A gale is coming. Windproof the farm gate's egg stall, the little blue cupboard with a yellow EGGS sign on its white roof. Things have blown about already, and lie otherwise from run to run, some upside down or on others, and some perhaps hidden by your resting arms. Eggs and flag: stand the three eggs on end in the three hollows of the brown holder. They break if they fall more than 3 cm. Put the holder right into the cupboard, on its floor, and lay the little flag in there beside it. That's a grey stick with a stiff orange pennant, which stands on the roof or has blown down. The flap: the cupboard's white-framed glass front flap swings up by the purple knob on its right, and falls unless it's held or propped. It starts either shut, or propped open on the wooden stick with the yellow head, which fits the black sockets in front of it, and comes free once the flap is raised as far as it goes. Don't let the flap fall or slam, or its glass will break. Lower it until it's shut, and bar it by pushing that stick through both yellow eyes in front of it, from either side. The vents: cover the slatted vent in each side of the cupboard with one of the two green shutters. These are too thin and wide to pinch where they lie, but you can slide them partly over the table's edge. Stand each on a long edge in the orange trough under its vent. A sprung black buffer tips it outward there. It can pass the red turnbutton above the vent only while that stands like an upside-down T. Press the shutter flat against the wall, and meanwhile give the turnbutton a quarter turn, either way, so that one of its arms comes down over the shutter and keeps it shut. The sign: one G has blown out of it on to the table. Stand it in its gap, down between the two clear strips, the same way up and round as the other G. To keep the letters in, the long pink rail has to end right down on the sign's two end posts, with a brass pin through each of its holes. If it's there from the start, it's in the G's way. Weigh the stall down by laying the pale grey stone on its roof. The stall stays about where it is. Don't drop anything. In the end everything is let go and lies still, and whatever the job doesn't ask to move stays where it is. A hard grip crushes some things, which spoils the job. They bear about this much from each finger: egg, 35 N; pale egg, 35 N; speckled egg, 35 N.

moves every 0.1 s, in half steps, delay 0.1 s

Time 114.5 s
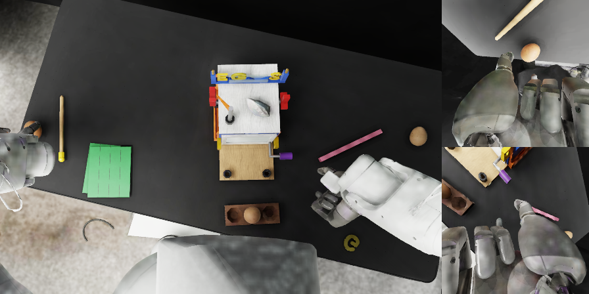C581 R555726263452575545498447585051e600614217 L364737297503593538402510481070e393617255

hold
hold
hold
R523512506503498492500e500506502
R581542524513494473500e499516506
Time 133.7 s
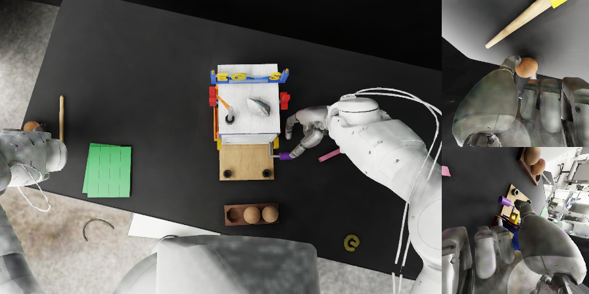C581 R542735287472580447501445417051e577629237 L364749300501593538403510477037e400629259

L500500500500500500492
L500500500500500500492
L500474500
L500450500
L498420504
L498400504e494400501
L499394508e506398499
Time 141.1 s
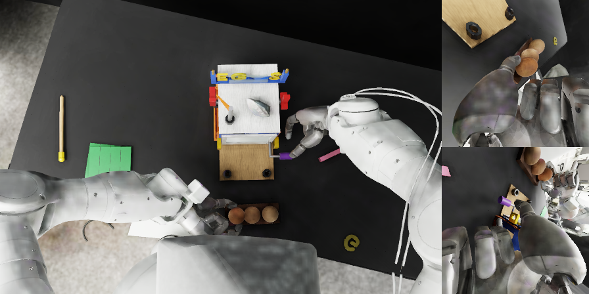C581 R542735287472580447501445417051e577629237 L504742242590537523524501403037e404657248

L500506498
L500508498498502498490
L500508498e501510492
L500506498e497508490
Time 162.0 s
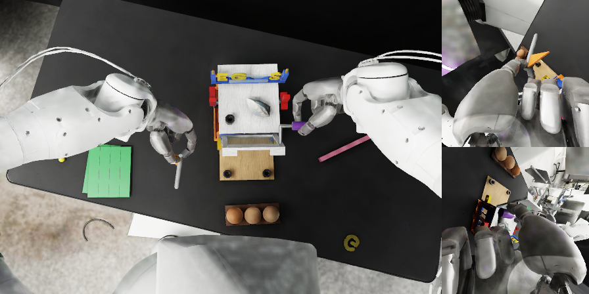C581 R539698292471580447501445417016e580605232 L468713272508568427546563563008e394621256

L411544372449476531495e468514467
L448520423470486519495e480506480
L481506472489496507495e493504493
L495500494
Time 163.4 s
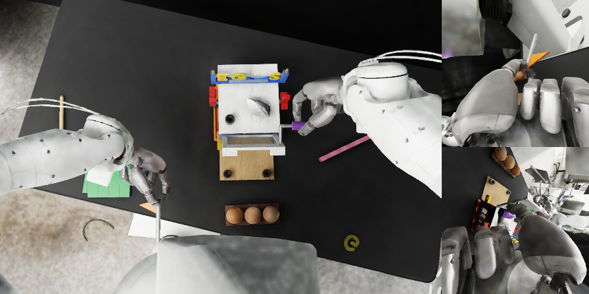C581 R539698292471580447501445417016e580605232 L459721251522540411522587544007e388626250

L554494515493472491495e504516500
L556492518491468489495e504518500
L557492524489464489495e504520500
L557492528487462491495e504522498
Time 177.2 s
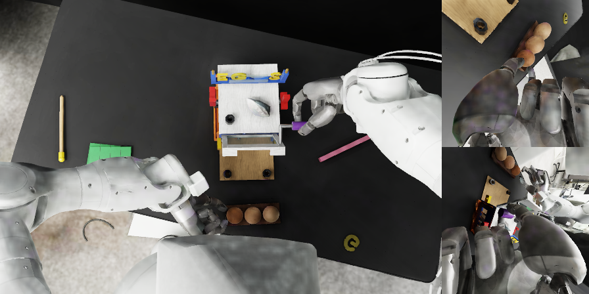C581 R539698292471580447501445417016e580605232 L496741242585552506506501400019e403653250

hold
L500500498500500500540
L500500498500500500540
L500500500500500500527
L500500500500500500512
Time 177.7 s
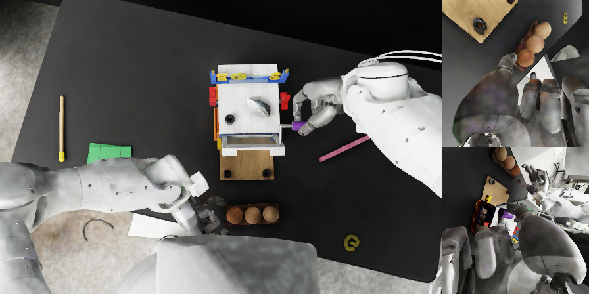C581 R539698292471580447501445417016e580605232 L496741242585552505506500400059e403653250

L500500500500500500505
hold
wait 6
L508508501
L518516502
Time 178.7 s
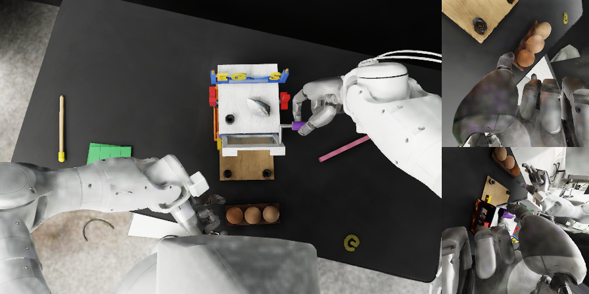C581 R539698292471580447501445417016e580605232 L497741242585552506506501400067e404653250

L522518500498502498500
L520518500e534504519
L520518500e534500521
L522516504
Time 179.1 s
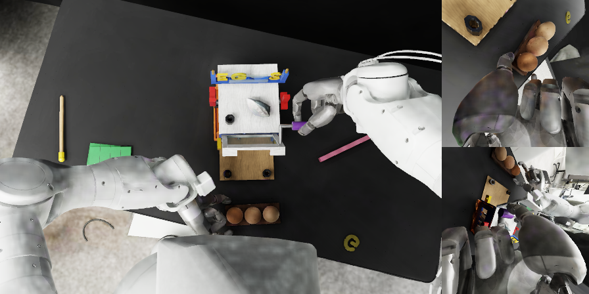C581 R539698292471580447501445417016e580605232 L501745242585552504506500400067e409655252

L514510499
L512508499
L514512501
L510506499500502500461e519498510
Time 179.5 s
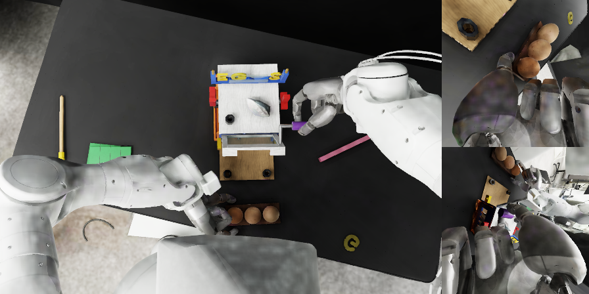C581 R539698292471580447501445417016e580605232 L504748242585552504505500400067e413656254

L504502500500502500461e511494511
L502500502500500500481
L500498500500500500481
L500500500500500500481
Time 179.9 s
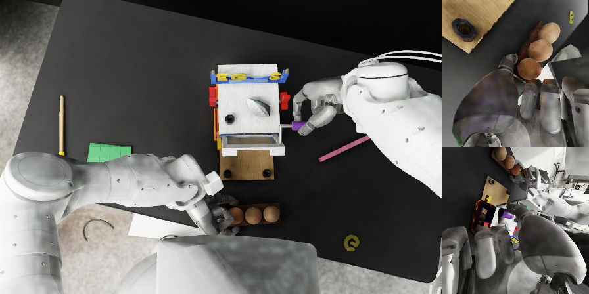C581 R539698292471580447501445417016e580605232 L505749242585552504505500400051e415656255

L500490500
L500480500
L500448502
L500420502
L498452504e483466514
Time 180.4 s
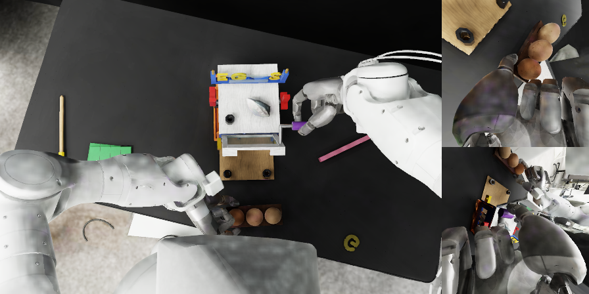C581 R539698292471580447501445417016e580605232 L505740242585552503504499400051e412653256

L498490504e501484510
hold
hold
hold
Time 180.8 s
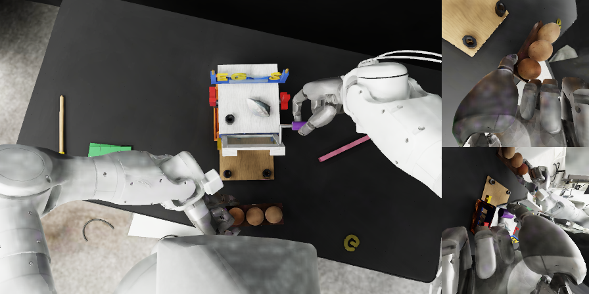C581 R539698292471580447501445417016e580605232 L504737242585552504505500400051e410649257

hold
L501498510500484498490
L500500520502470498490
L494504523502468500490
L496502522502468500490
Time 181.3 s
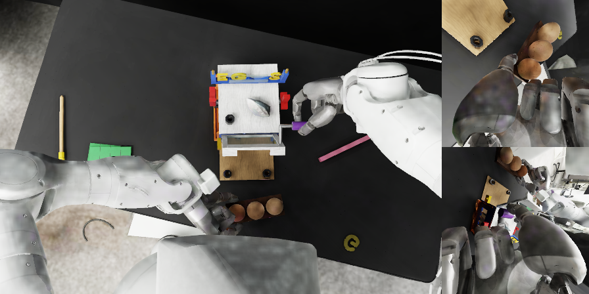C581 R539698292471580447501445417016e580605232 L505736244585551514516500401051e407650255

L496502522502466500490
L496502521500466498490
L496502521500468498490
L496502522502468500490
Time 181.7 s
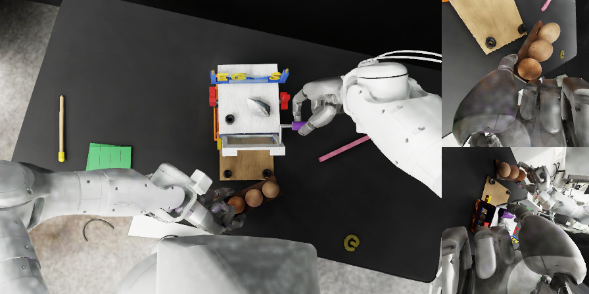C581 R539698292471580447501445417016e580605232 L504736250578550538544501410051e402651250

L496502522502468500490
L496504521502468500490
L498504520502466500490
L498502520500468498490
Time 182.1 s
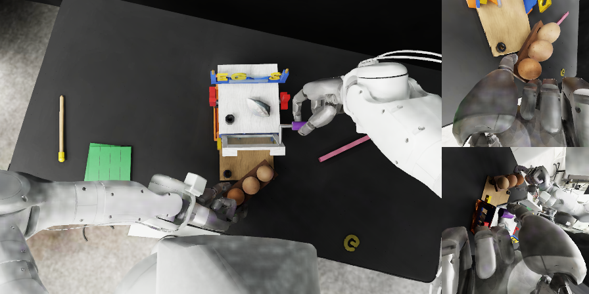C581 R539698292471580447501445417016e580605232 L504737255566549557565502424051e400654247

L498502520500468498490
L498502520502468500490
L506504519502474500490
L512506521500478500490
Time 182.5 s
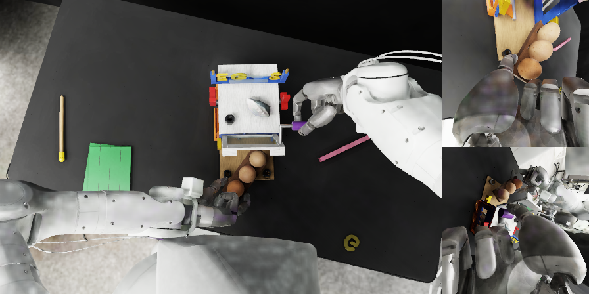C581 R539698292471580447501445417016e580605232 L504737260552548571580501440051e399657244

L514504521500480500490
L514504521500484500490
L516506520500486500490
L516506520500488500490e514526484
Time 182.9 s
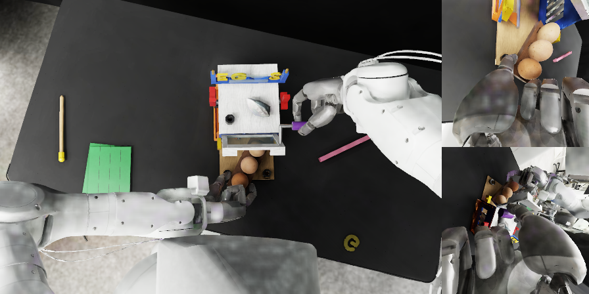C581 R539698292471580447501445417016e580605232 L507738265540547579589501454051e403661243

L518506518500488500490e514526480
L513508513500490500490
L512504515500490500490
L510504519500490500490
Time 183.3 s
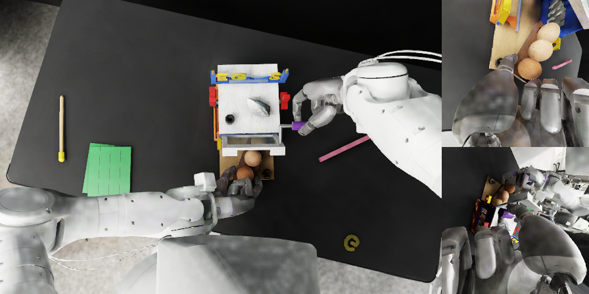C581 R539698292471580447501445417016e580605232 L510739270533547582593501462051e407666240

L512504517500492500490
L510504515500492500490e510520481
L510504515500492500490e510522477
L507506509500494500490
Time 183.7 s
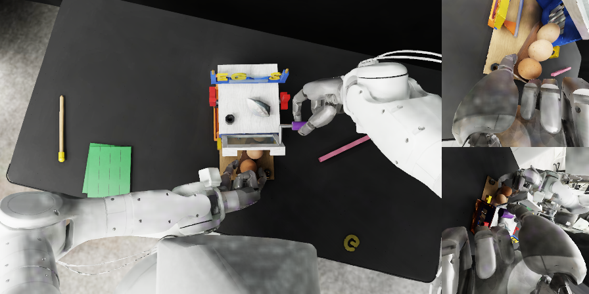C581 R539698292471580447501445417016e580605232 L512740274527547584595501469051e409669239

L507502507500496500490
L505500510500494500490
L505502512
L505502510500496500490e506514483
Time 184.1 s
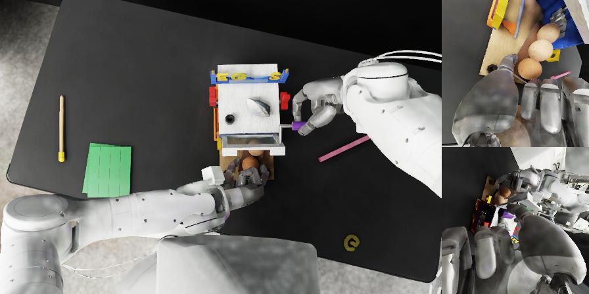C581 R539698292471580447501445417016e580605232 L513741276524547585596501473051e411671237

L505500508e506514481
L502504504500496500490
L503502508
L505502506500498500490
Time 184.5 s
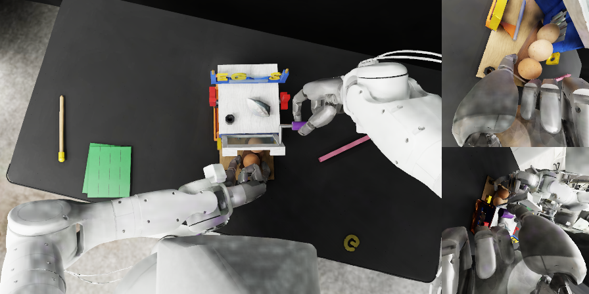C581 R539698292471580447501445417016e580605232 L514741278521547586597501476051e413673235

L503500506500498500490
L503500506500496500490
L503502506e505510485
L502502504e505510485
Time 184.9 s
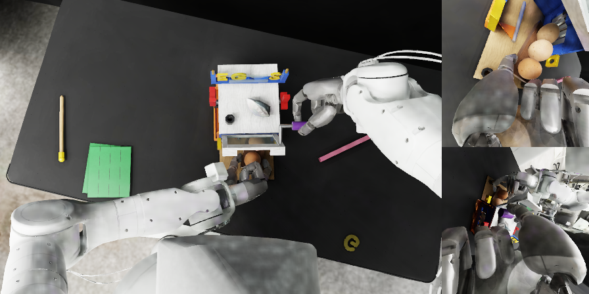C581 R539698292471580447501445417016e580605232 L515741279519547586598501478051e414673235

L502502502500498500490
L503500506
L503502506500498502490
L503502506500496502490
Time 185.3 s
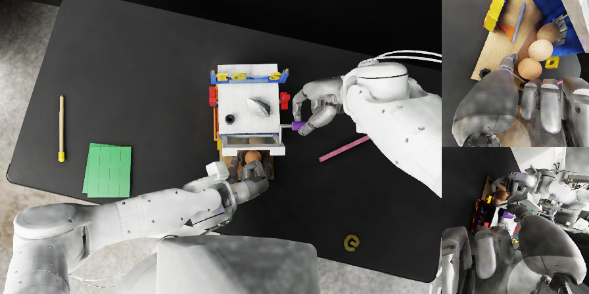C581 R539698292471580447501445417016e580605232 L515742280518547586598501479051e415675233

L503500506
L503500506
Le503506490
Le501506490
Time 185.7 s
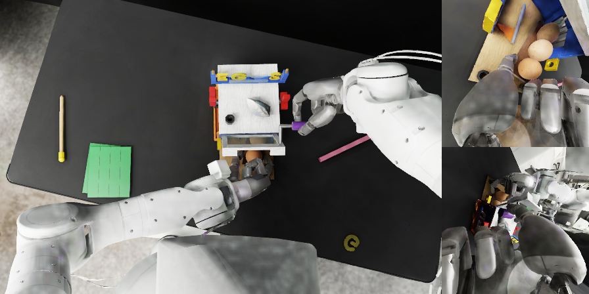C581 R539698292471580447501445417016e580605232 L516742281516547587598502481051e416675233

L500502496
hold
L500502502500498500490
L500502504
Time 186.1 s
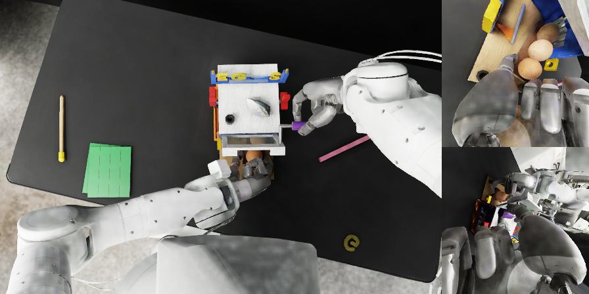C581 R539698292471580447501445417016e580605232 L516742281516547587598502481051e416676232

L503500506500496500490
L503500506
L503502506
L503502506500498500490
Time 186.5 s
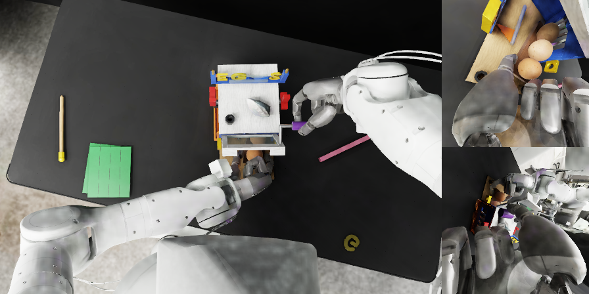C581 R539698292471580447501445417016e580605232 L516742282514547587599502483051e417676232

L503500506
L503500506500496500490
L503500506
L503500506
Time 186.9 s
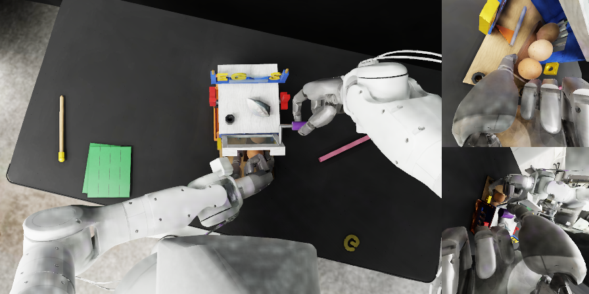C581 R539698292471580447501445417016e580605232 L517742284512547587599502485051e418677232

L500500504
L502500504500498500490e505508489
L503502506e507508487
L502504502500498500490
